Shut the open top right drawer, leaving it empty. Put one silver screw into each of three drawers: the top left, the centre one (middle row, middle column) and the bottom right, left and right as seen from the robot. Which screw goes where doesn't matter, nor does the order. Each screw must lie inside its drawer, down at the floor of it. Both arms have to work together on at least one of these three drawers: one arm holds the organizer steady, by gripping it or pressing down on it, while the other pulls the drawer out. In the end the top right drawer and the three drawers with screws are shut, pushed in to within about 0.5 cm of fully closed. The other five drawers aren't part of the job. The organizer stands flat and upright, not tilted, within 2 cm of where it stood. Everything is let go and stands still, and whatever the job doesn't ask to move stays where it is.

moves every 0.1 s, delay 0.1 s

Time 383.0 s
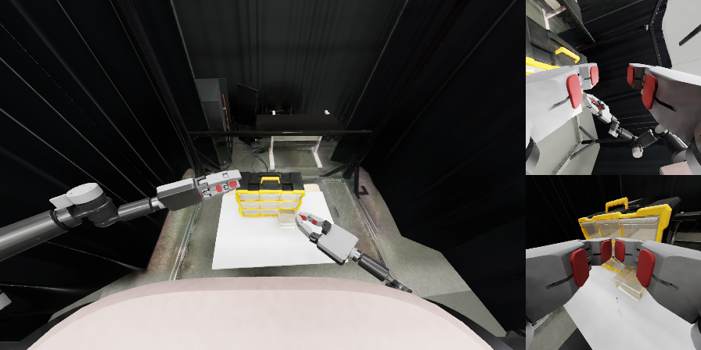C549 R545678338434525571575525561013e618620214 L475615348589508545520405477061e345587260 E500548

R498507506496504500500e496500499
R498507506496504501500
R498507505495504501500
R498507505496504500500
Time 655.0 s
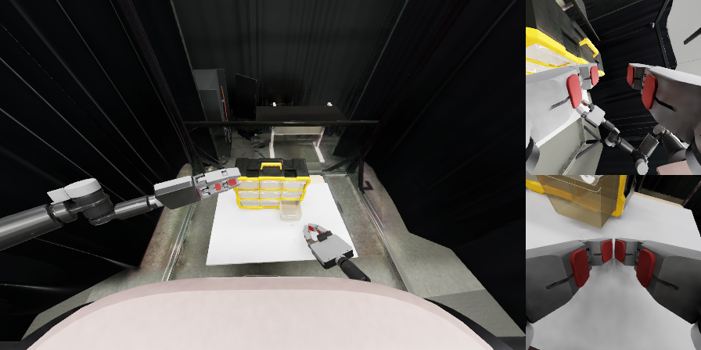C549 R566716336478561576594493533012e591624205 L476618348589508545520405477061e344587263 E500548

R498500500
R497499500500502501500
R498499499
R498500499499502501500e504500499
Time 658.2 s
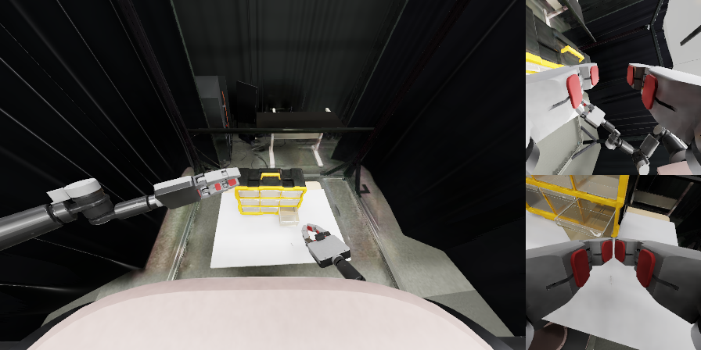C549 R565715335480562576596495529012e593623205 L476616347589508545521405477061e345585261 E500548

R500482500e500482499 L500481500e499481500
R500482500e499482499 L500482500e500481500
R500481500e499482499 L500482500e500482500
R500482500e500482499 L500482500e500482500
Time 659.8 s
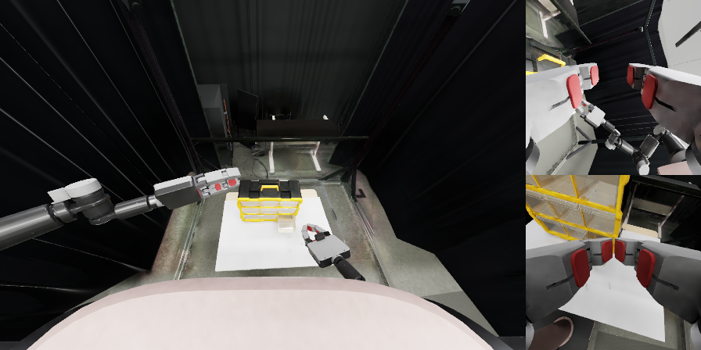C548 R564708333481562576596495529012e590616202 L474609345589508545520405477061e343578260 E500548

R500494500e500495500 L500494500e500494500
R499498500e499498500 Le500499499
Re499498501 Le500499499
Re500499501 Le500499500
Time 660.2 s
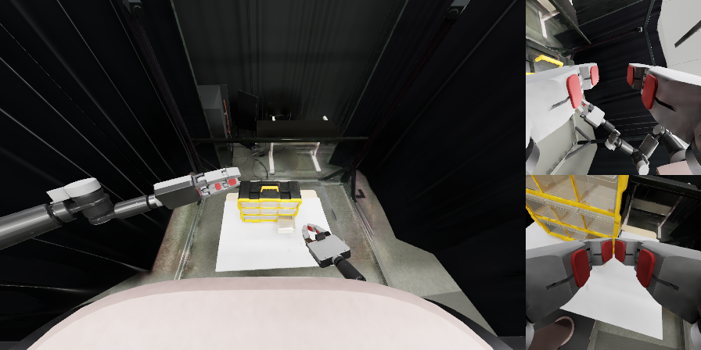C548 R563708335481563576596495528012e588616204 L473609348589508544520405477061e341578264 E500548

Re500499501 Le500499500
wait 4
B497496499
B493493499
B490489500
B488487500
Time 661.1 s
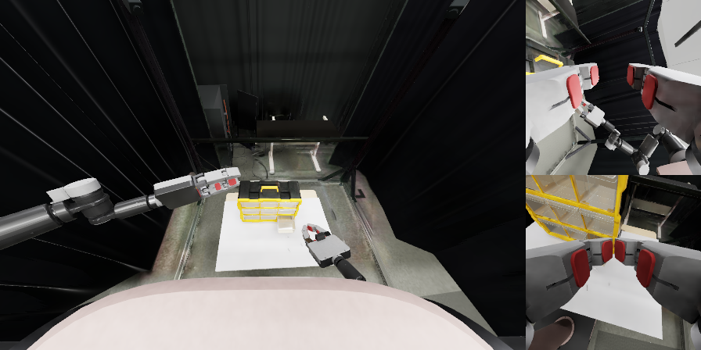C548 R563708335481563576596495528012e589616204 L474609348589508544520405477061e342578263 E500548

B487486500
B487486500
B487485500
B488485500
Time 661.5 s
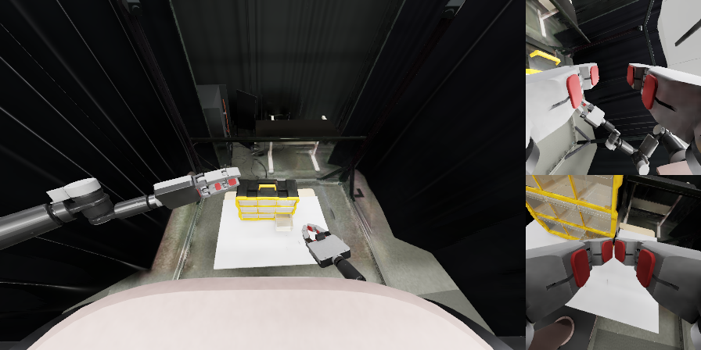C549 R564711333481563576596495528012e590619202 L474612345589508545520405477061e343581260 E500548

B488485500
B488486500
B487486500
B487486500
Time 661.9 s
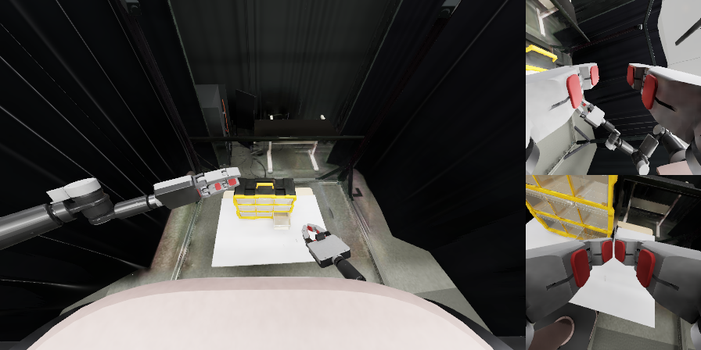C548 R565708335481563576596495529012e592616204 L476609347589508545520405477061e344578262 E500548

B487486500
B487486500
B487486500
B487486500
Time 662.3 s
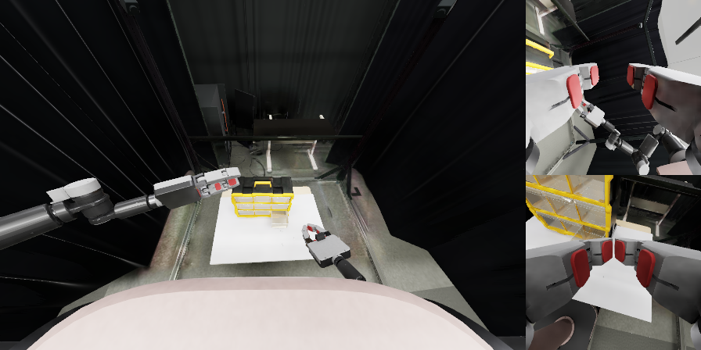C549 R567713329481563576596495528012e594621197 L478614341589508544520405477061e346583256 E500548

B487485500
B487485500
B488485500
B488486500
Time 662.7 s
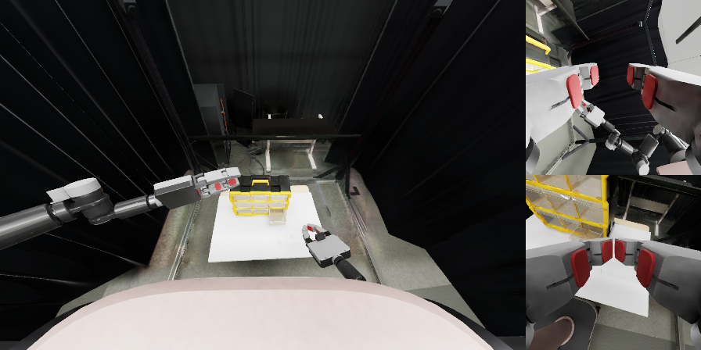C548 R564712332481563576596495528012e590620201 L475614345589508544520405477061e343582261 E500548

B488486500
B487486500
B487486500
B487486500
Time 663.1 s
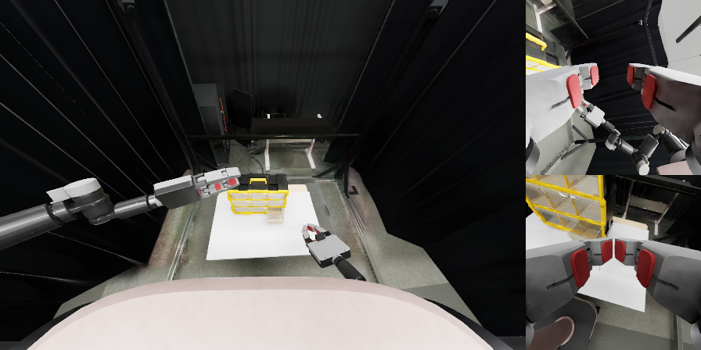C549 R561710330480563576596495529012e587618199 L471611342589508545520405477061e340580256 E500548

B487486500
B487486500
B487486500
B487485500
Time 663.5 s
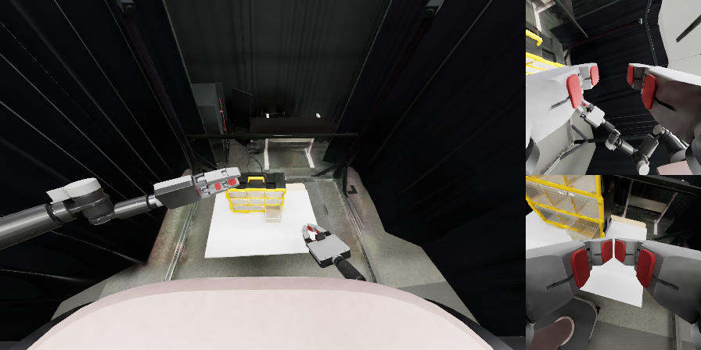C549 R564712334481563576596495528012e590620203 L474613346589508545520405477061e343582261 E500548

B487485500
B488485500
B488486500
B488486500
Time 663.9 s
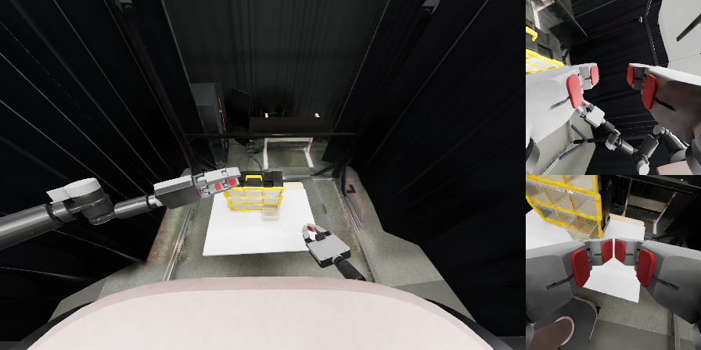C549 R562711331481563576596495528012e587619199 L473612344589508544520405477061e341581260 E500548

B487486500
B487486500
B487486500
B487486500
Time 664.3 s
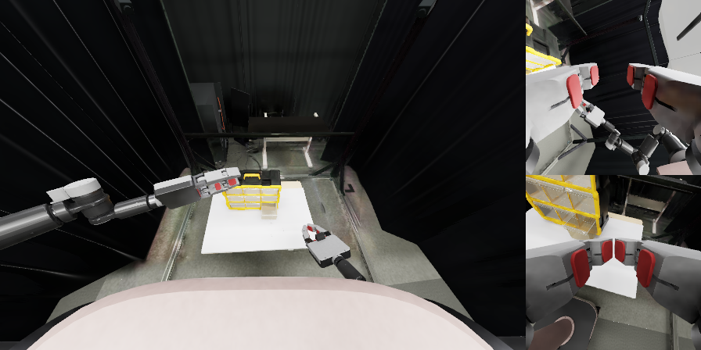C549 R561711334481563576596495528012e587619202 L472613346589508544520405477061e339581262 E500548

B487486500
B487485500
B487485500
B487485500
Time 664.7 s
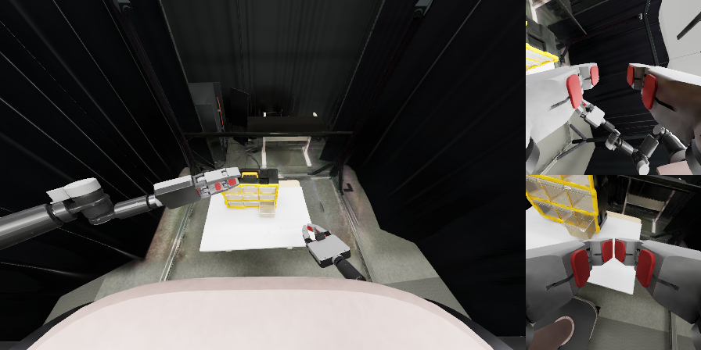C548 R567707331481563576596495528012e593615200 L478608343589508545520405477061e346577259 E500548

B488486500
B488486500
B488486500
B487486500
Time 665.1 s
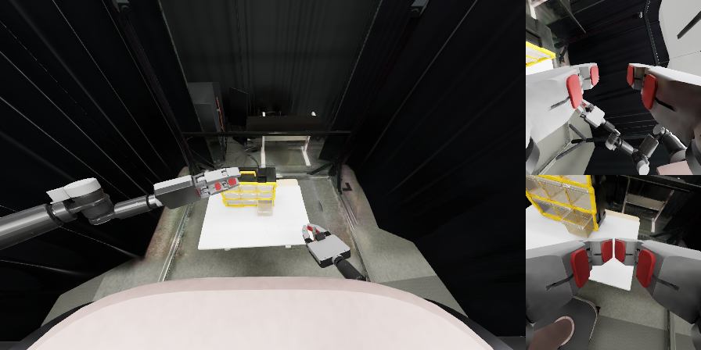C549 R566710335481563576596495528012e591618203 L476611347589508544520405477061e344580263 E500548

B487486500
B487486500
B487486500
B487486500
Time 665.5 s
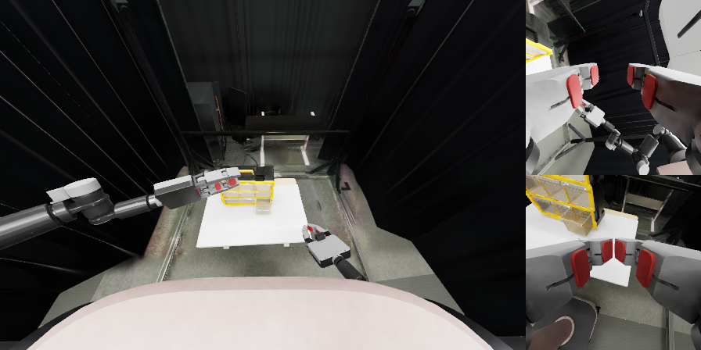C549 R563709334481563576596495528012e588617202 L473610346589508544520405477061e341579262 E500548

B487485500
B487485500
B488485500
B488486500
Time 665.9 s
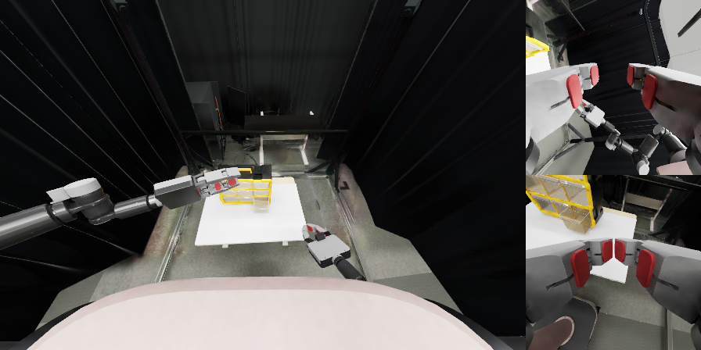C548 R564711334481563576596495528012e590619203 L475612346589508545520405477061e343581261 E500548

B491490500
B494493500
hold
hold
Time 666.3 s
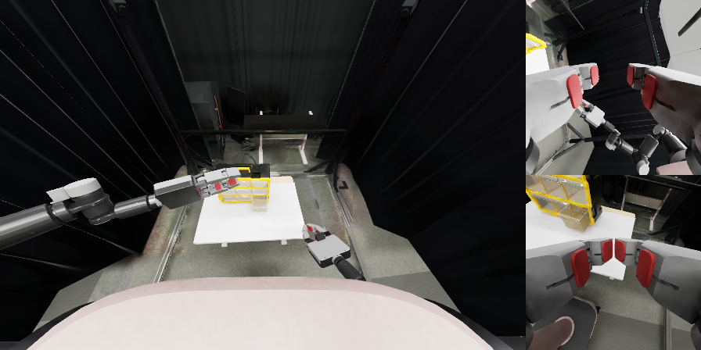C549 R568710334480563576596495529012e595618203 L479612346589508545520405477061e347580261 E500548

hold
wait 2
R501500500e499499500
R503501500500501500500e500500501
R505502500499502499500e503500501
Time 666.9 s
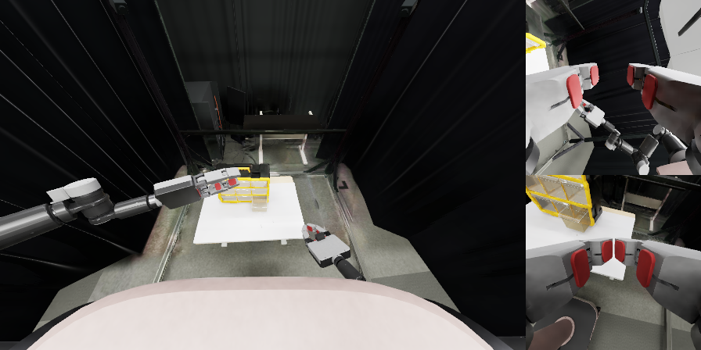C549 R568710335481562576596496528012e595618203 L479612346589508545520405477061e347580261 E500548

R509504500499503497500e505501502
R510502501499504497500e505501502
R515499503500505496500e508502503
R515495505502505497500e509502503
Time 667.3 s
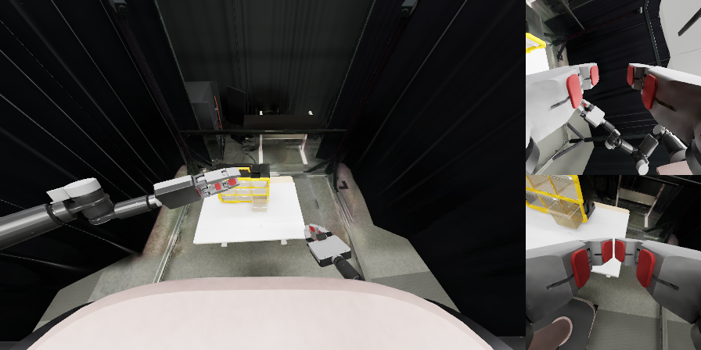C549 R573712335488564576597492522012e597619204 L479612346589508545520405477061e347580261 E500548

R517491508504506496500e510502504
R518485511505507496500e511502504
R516478514508506497500e512502505
R513471516510506498500e513502504
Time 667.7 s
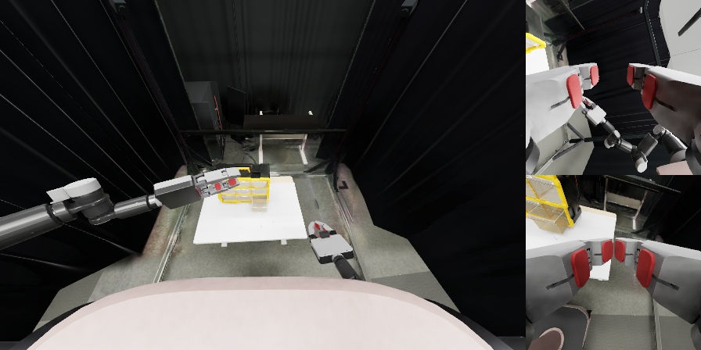C549 R580707339499559581598487512012e601620206 L479612346589508545520405477061e347580261 E500548

R510465516512505499500e513502505
R504459516514504501500e512501504
R500454515515503502500e512501505
R494451514516501503500e511501505
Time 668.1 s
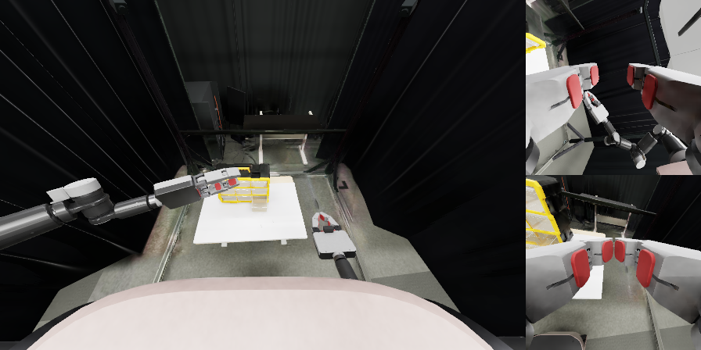C549 R584691346505543590599486501012e606621208 L479612346589508545520405477061e347580261 E500548

R489452510516500504500e510501505
R487454507515499505500e510500505
R484457504514497505500e509500504
R484461501512497505500e508500503
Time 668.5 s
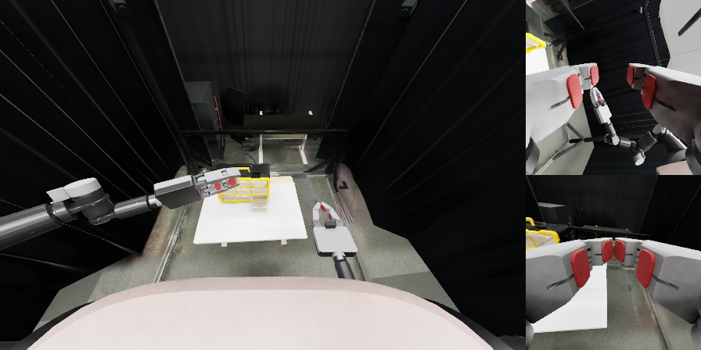C549 R578668350502519598600495499012e611622210 L479612346589508545520405477061e347580261 E500548

R486469499510497505500e506500503
R489478498507497504500e505499502
R494487499504498502500e503499501
R498495500e501499500
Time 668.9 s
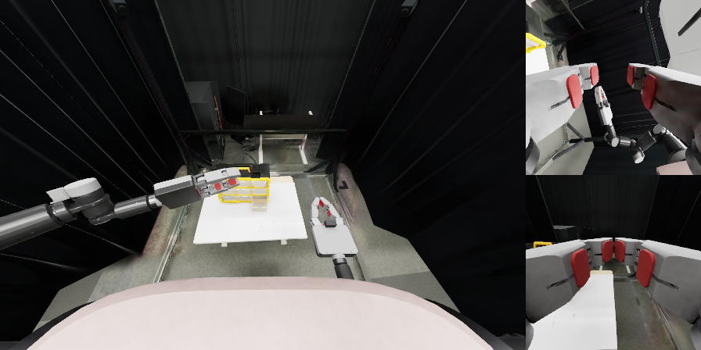C549 R574659350498509600600500502012e613622211 L479612346589508545520405477061e347580261 E500548

hold
hold
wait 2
R501500500e499499499
R503501502499501501500e499500500
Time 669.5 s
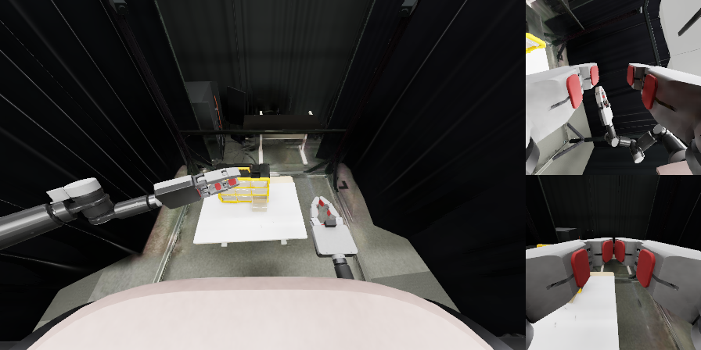C549 R574658350497507600600501503012e613622211 L479612346589508545520405477061e347580261 E500548

R508503505498503502500e500501503
R513505508498504503500e501501506
R516506510498504504500e501502508
R520509512498505506500e501502510
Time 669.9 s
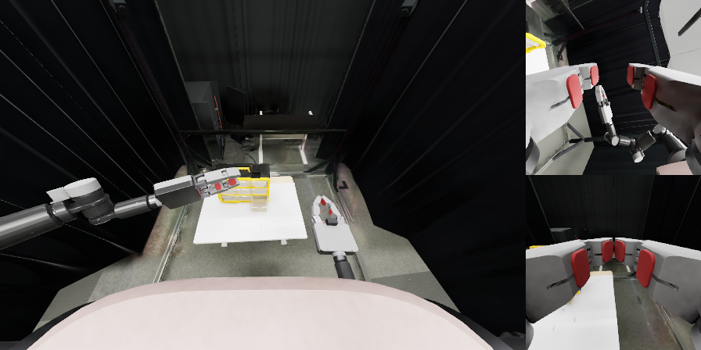C549 R578660352501510599600505498012e613622213 L479612346589508545520405477061e347580261 E500548

R524511514498506507500e501502512
R527513515497507507500e502502514
R529514516496508507500e502502515
R532516517496509508500e502502517
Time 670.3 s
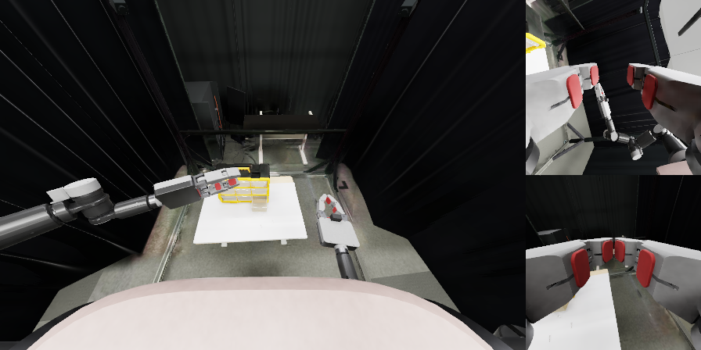C549 R588666358510515598598515488012e613623218 L479612346589508545520405477061e347580261 E500548

R534518517496510510500e502502518
R536519516496511510500e503501519
R538521515495511510500e503501520
R538523514495511511500e504500521
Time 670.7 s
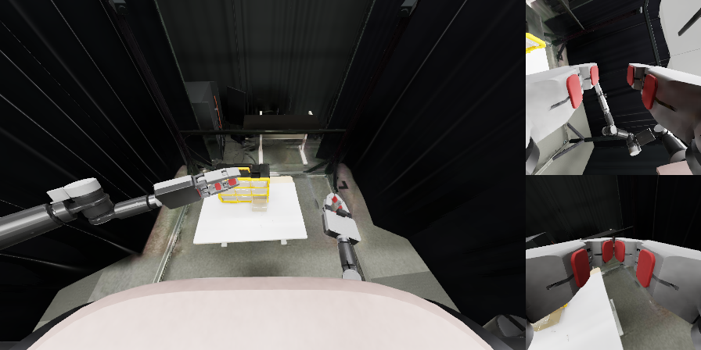C549 R603674365522524595592527472012e614624226 L479611346589508545520405477061e347580261 E500548

R539524513495513512500e503499523
R539525511495513512500e502499524
R538525509495513512500e503498524
R539526507495514512500e503497526
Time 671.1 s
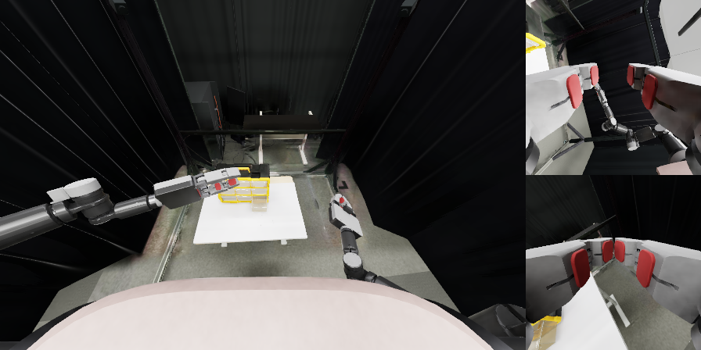C549 R620686370534537587579539453012e615624235 L479611346589508545520405477061e347580261 E500548

R537526505495515513500e503496527
R535526502494515513500e503495527
R532526499494516513500e503493527
R529525497495516513500e502492527
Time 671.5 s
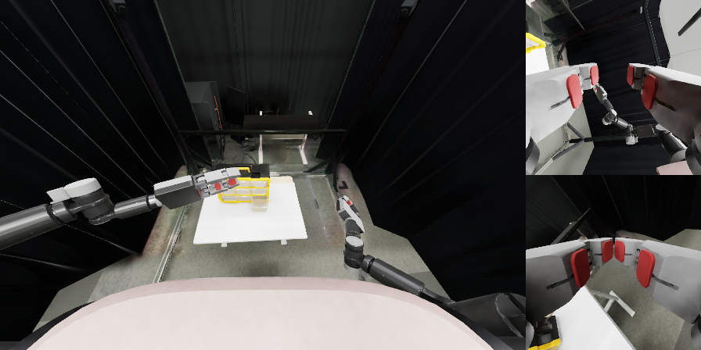C549 R635698371544552574557548433012e617623246 L479611346589508545520405477061e347580261 E500548

R525523495495516513500e503491526
R523522492495516513500e503490525
R518521491495516513500e503489525
R515520490495516513500e503488525
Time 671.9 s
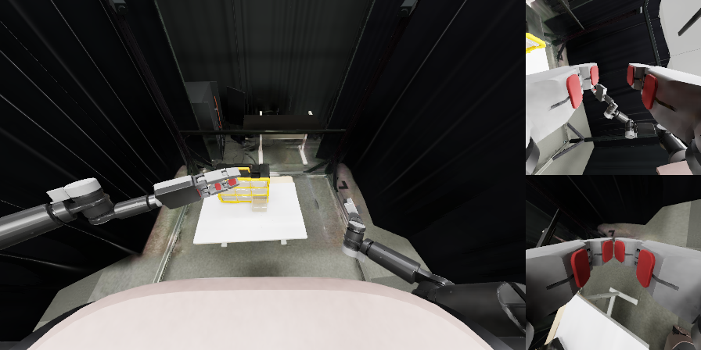C549 R647710367548568555524550417012e618619258 L479611346589508545520405477061e347580261 E500548

R510517489495516513500e503487524
R505515488495516513500e503487523
R501513488496516513500e503486521
R497510488496515513500e503486519
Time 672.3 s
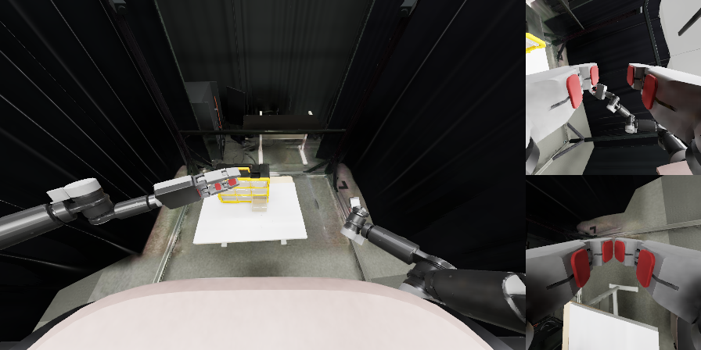C549 R649717362546580540498546411012e619614267 L479611346589508545520405477061e347580261 E500548

R493508488496514513500e503486518
R489506489497514513500e503485518
R487504489496514512500e503485517
R485501491496513511500e502484518
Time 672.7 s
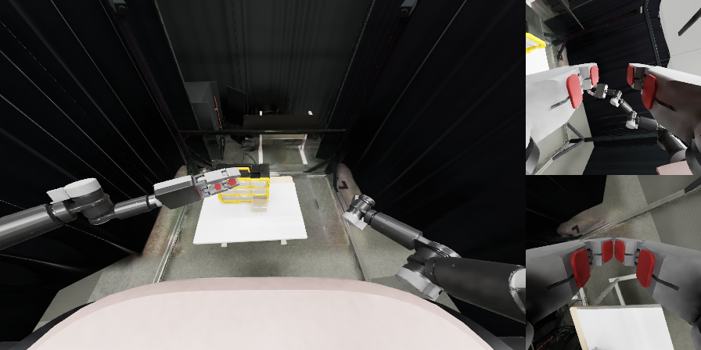C549 R645721356536590525470537412012e620609274 L479611346589508545520405477061e347580261 E500548

R483499493497512511500e502485515
R481498494498511511500e503487512
R480496495498511510500e503487511
R481495496497510510500e501487511
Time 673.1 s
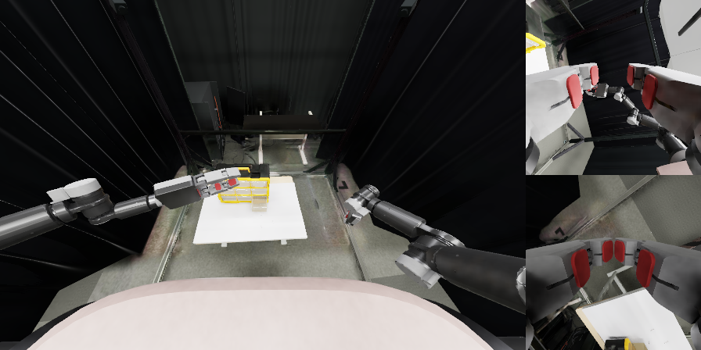C549 R637721353524596515449526418012e621603280 L479612346589508545520405477061e347580261 E500548

R482494497498508509500e501488510
R482494499499507508500e503490507
R484495498498507507500e501490507
R487494499499506505500e500491507
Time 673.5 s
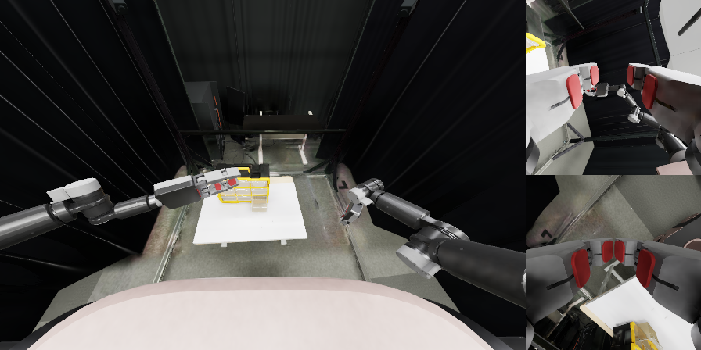C549 R630720351513599510437516424012e622598284 L479612346589508545520405477061e347580261 E500548

R489494500499504504500e501494503
R492496500499502503500e500495503
R495497501e500497501
Re501499500
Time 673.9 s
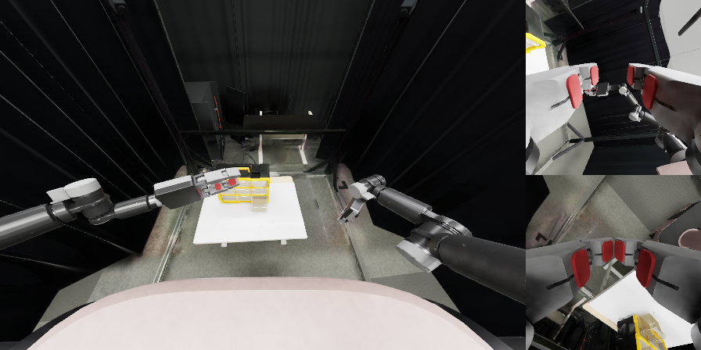C549 R626718351509599508431511428012e622596286 L479612346589508545520405477061e347580261 E500548

hold
hold
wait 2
R500499500500501501500e501499500
Re501499499
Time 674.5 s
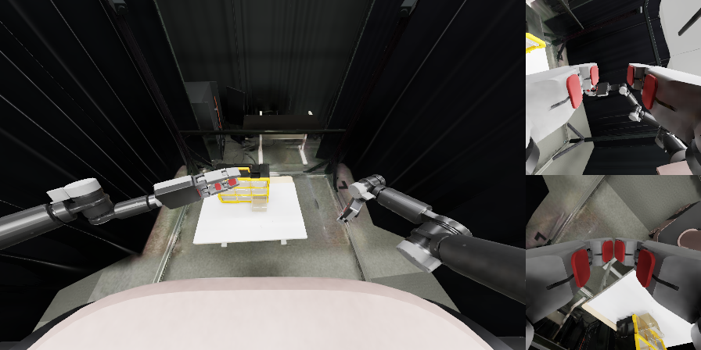C549 R625718351508599507431511428012e622596286 L479612346589508545520405477061e347580261 E500548

R500498500500503501500e501500499
R499498501501504502500e501501498
R498497501501505503500e502501497
R497496500500507504500e500500498
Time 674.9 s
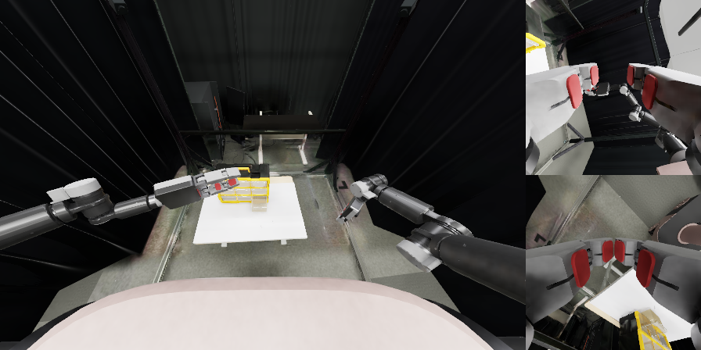C549 R625717351506600508428510431012e622596286 L479612346589508545520405477061e347580261 E500548

R497496501500508505500e500500499
R497495501501509506500e501502497
R497494500501510506500e502504495
R496494501501511506500e501503496
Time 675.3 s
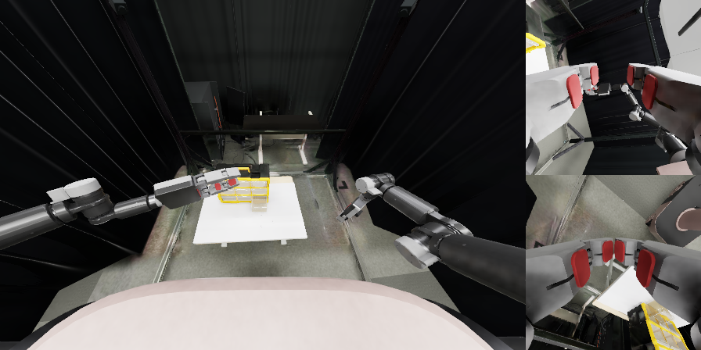C549 R624715352499600508419504441012e623596285 L479612346589508545520405477061e347580261 E500548

R496494501501512507500e500502496
R496494500501512508500e500502496
R496494499500514509500e500502496
R496493498500515509500e500502496
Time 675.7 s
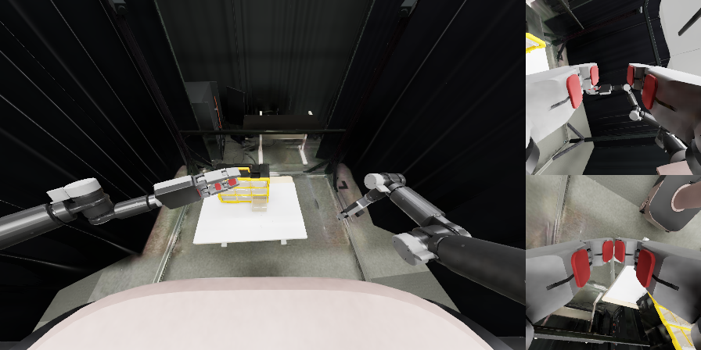C549 R623713352490599510410496457012e623598282 L479612346589508545520405477061e347580261 E500548

R496493498500515510500e499504494
R495494497500516510500e498504494
R495493497500517511500e497506493
R495494496500517512500e497505493
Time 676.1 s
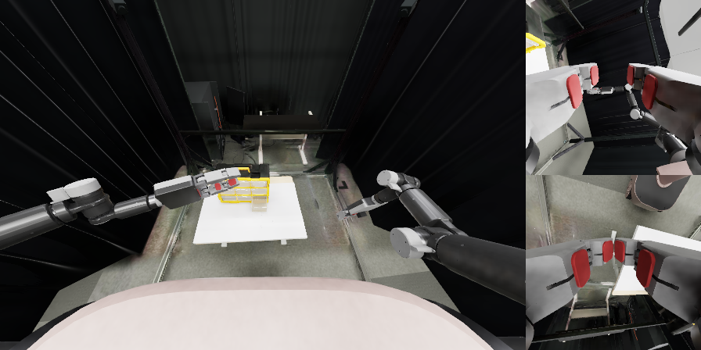C549 R621710351479597514404482479012e623600280 L479612346589508545520405477061e347580261 E500548

R494494494499518512500e496506493
R494494493499519512500e494506493
R493494493499519513500e494506493
R491495492499519514500e494505494
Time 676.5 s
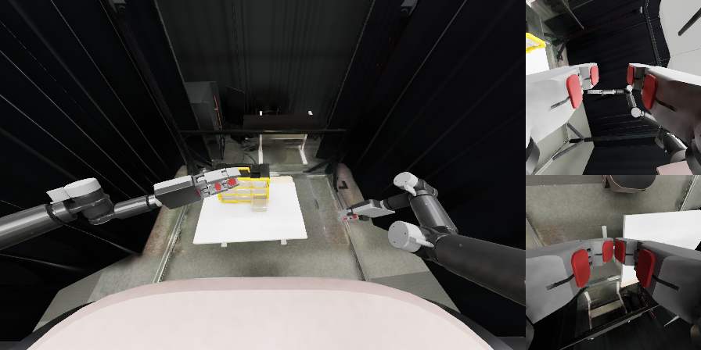C549 R619707348466592520407464506012e621602278 L479612346589508545520405477061e347580261 E500548

R491495492499519514500e493505494
R489495491498520515500e492505494
R488495490498520516500e492504495
R486494490498519516500e491504495
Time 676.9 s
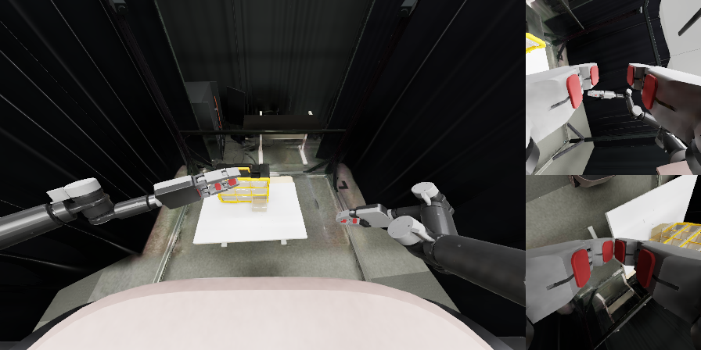C549 R615706344454584530423446533012e618605275 L479612346589508545520405477061e347580261 E500548

R485494491498520516500e489504495
R484494491498520517500e488504496
R481493491498520517500e489503497
R480492492498519517500e487503498
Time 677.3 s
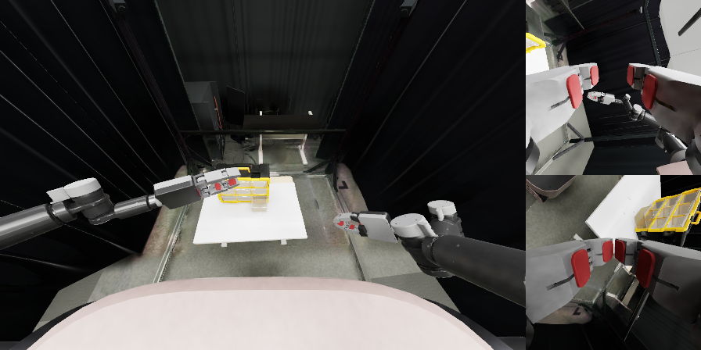C549 R608703340445571544455430556012e613607273 L479612346589508545520405477061e347580261 E500548

R478491493498519518500e489502498
R479490494498519519500e489502499
R478489495498519519500e488501499
R477488496498519519500e487500501
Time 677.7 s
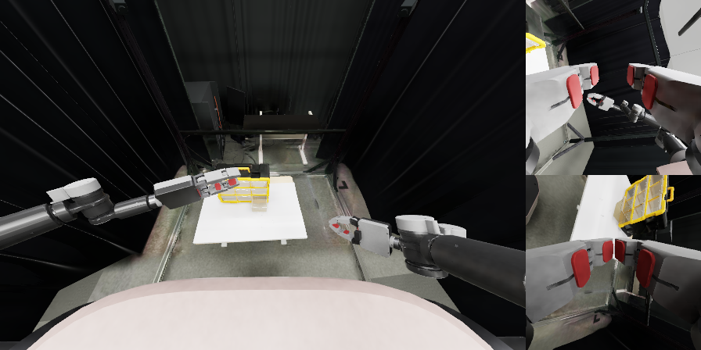C549 R600699337442558557488425565012e608608272 L479612346589508545520405477061e347580261 E500548

R478487498498518518500e487499502
R477485500498518519500e487499502
R477483501499518519500e488499502
R478482502499517518500e488498503
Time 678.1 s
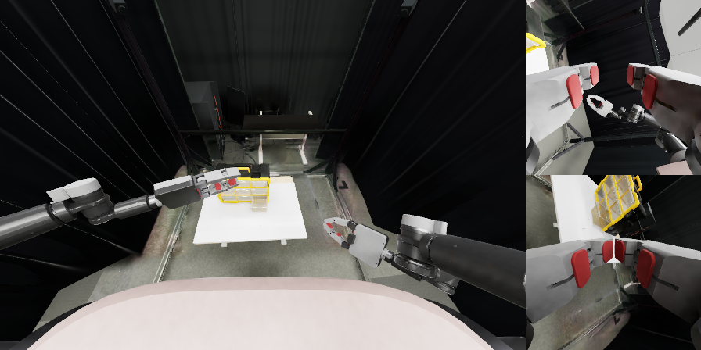C549 R590694336445544571527429565012e603608273 L479612346589508545520405477061e347580261 E500548

R480481504499516518500e489498503
R481480506500516518500e491498503
R483480507500516518500e491497504
R485479507500515518500e492497504
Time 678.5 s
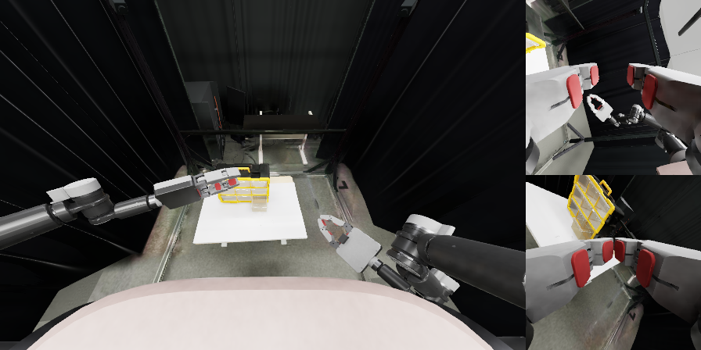C549 R582686338454531583560441555012e599607274 L479612346589508545520405477061e347580261 E500548

R486478508500514517500e492496505
R489478509500514516500e493496505
R491479509501514515500e494496505
R493479509501513515500e494497504
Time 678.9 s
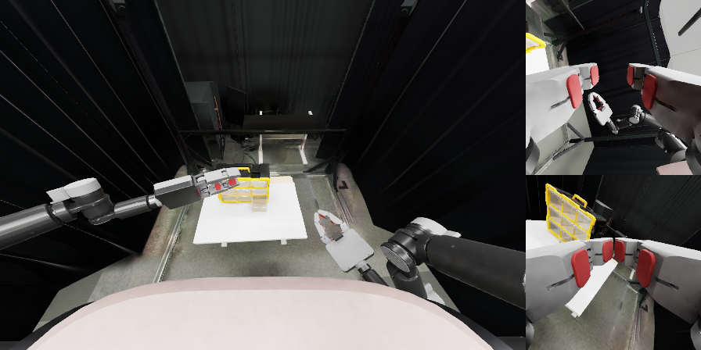C549 R576677341466521592582459539012e595606276 L479612346589508545520405477061e347580261 E500548

R494479509501512514500e495496505
R496480509501511513500e496496505
R498482509501511512500e496496504
R499483508501510511500e497497504
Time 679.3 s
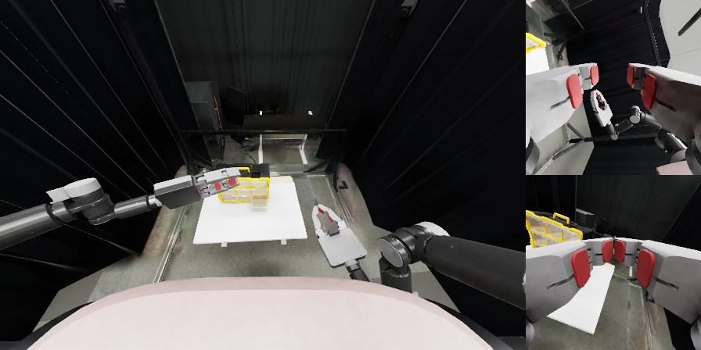C549 R574669345480514597595477523012e593604278 L479612346589508545520405477061e347580261 E500548

R500484508501509510500e498497503
R501486507501508509500e498497503
R501487506501507508500e498498502
R501489505501506507500e498498502
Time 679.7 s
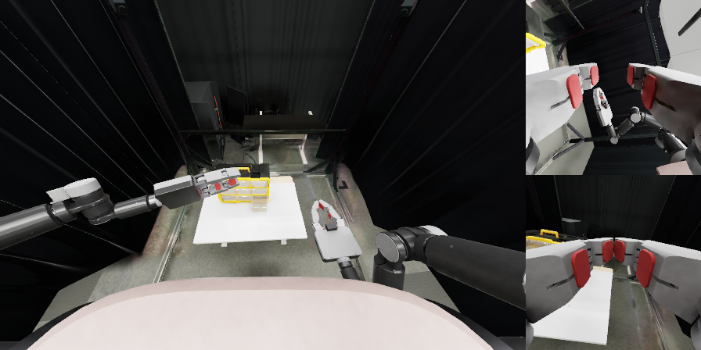C549 R574663348491510599599490510012e592603280 L479612346589508545520405477061e347580261 E500548

R501491504501505506500e499499501
R501492503501504504500e499499501
R502495502501503503500e499499501
R501497501e500500500
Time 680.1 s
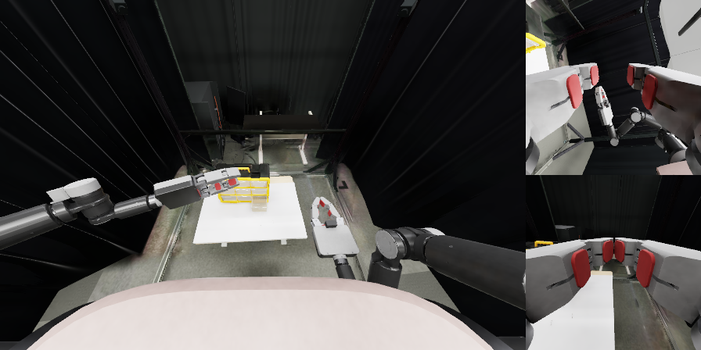C549 R574659350497508600600498503012e592603281 L479612346589508545520405477061e347580261 E500548

Re500499501
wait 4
B500500506
B500500511
B500500516
